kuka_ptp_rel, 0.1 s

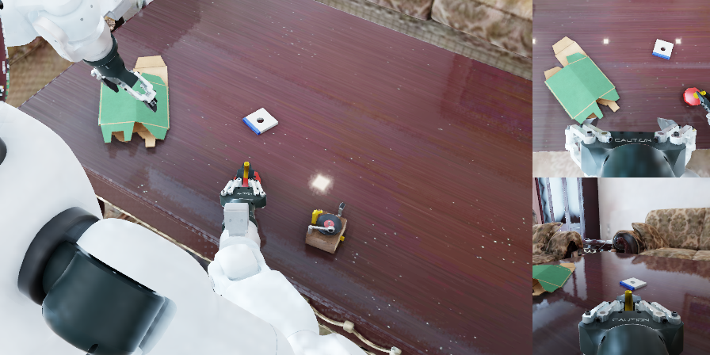R joints -34 52 -47 90 41 18 27, 518 2 55, 85 50 -18, 51 -86 0, 12. L joints -9 -28 42 -119 -149 34 -82, 446 217 193, 31 -1 -95, -2 -100 0, 101. Camera -165 -493 1064, 52 34 -78, 54 -84 0

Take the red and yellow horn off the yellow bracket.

R: PTP_REL {A1 0.94, A2 -1.21, A3 0.33, A4 3.09, A5 2.90, A6 -5.15, A7 0.27}
R: GRIP(4.5)
